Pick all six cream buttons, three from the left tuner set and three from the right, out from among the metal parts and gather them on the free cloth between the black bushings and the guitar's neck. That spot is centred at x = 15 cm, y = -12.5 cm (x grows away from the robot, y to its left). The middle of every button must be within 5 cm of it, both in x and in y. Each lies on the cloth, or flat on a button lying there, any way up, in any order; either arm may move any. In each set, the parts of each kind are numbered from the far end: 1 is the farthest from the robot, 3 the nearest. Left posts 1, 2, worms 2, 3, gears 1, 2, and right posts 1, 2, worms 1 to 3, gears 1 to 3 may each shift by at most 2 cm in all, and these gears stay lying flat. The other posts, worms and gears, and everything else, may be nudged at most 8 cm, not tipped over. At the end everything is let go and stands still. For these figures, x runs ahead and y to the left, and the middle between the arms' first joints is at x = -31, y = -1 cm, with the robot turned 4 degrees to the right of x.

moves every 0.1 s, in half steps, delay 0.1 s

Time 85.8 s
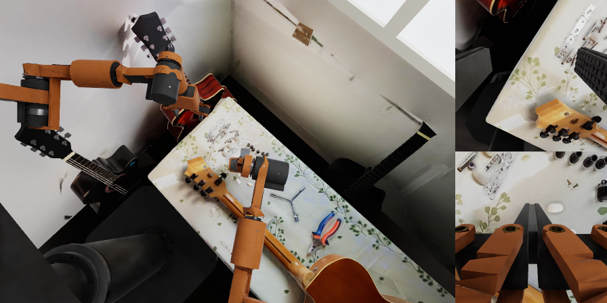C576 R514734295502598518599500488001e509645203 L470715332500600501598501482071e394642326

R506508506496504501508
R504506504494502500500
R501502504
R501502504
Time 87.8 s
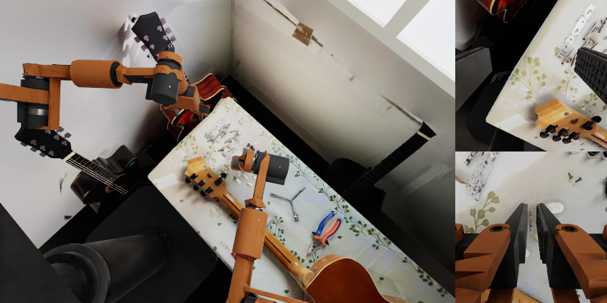C576 R515739295503599514599500485009e509642208 L470715332500600501598501482071e394642326

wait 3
R500502503
R499502504
R497500503
R499502501
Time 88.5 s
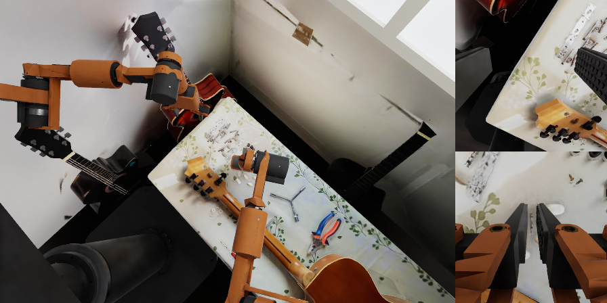C576 R515740295502599514599500486009e509641208 L470715332500600501598501482071e394642326

R499504501
R500504500
R501502501
R501504501
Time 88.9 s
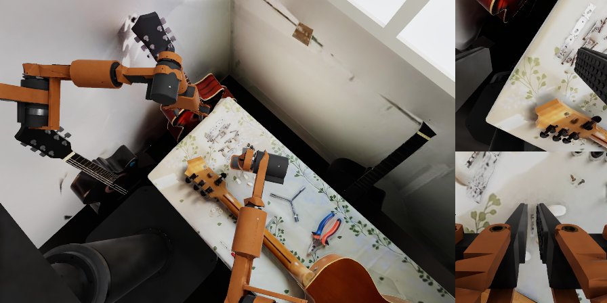C576 R515740296502599514599500485009e509641208 L470715332500600501598501482071e394642326

hold
R500502500
R500504500
R500504500
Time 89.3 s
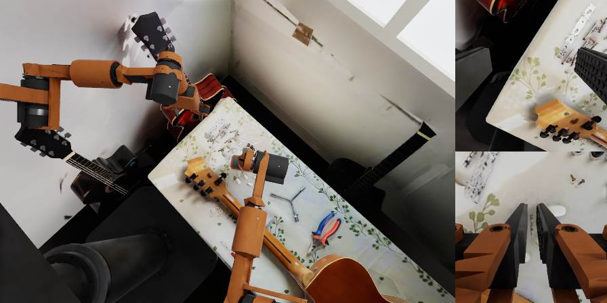C576 R515741296503599514599500485009e509641209 L470715332500600501598501482071e394642326

R499502501
R499502501
R500504500
hold
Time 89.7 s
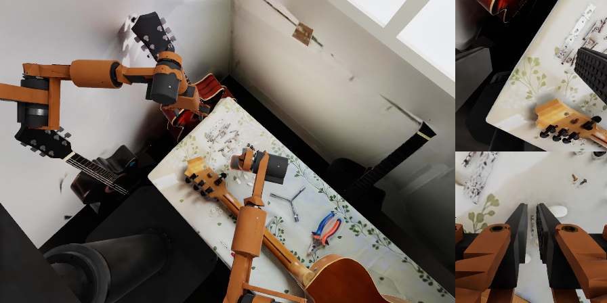C576 R515741296502599514599500485009e509641209 L470715332500600501598501482071e394642326

R500504500e511498500
R500500500
R500500500
hold
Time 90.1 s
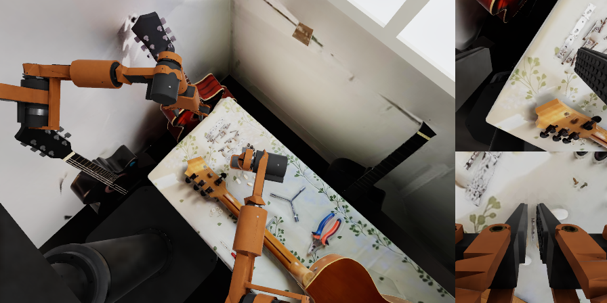C576 R515741297503599514599499486009e510640209 L470715332500600501598501482071e394642326

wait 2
R500500497
R499500496
hold
R500500497
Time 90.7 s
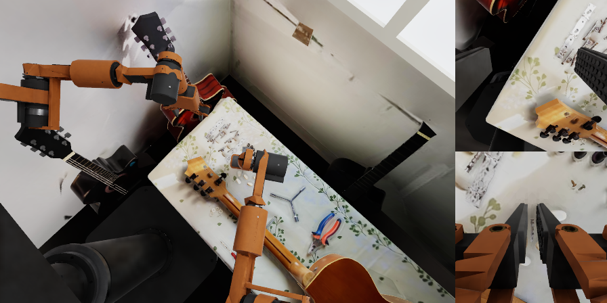C576 R515741297503599515599499486009e510640209 L470715332500600501598501482071e394642326

R500500494
R500500494
hold
R500500497
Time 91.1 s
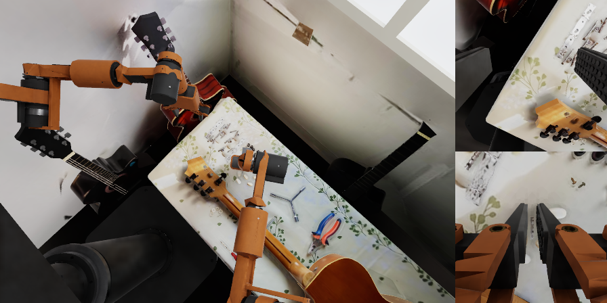C576 R515740296503599515599499486009e510641208 L470715332500600501598501482071e394642326

R500500494
R500500494
hold
R499500496
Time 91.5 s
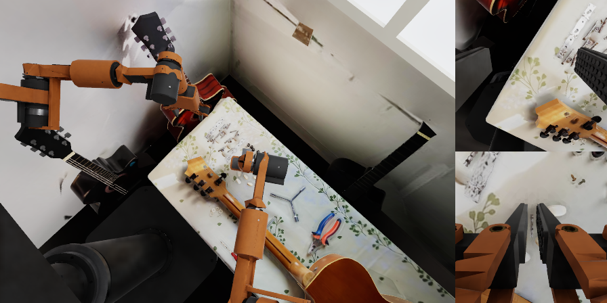C576 R515740296503599515599499486009e511641207 L470715332500600501598501482071e394642326

R500500494
hold
hold
hold
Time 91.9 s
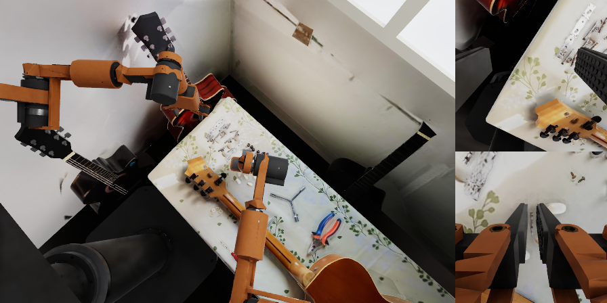C576 R515741295503599515599499486009e511642207 L470715332500600501598501482071e394642326

hold
hold
R500502500
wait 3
R500506500
R499508501
R499504501
hold
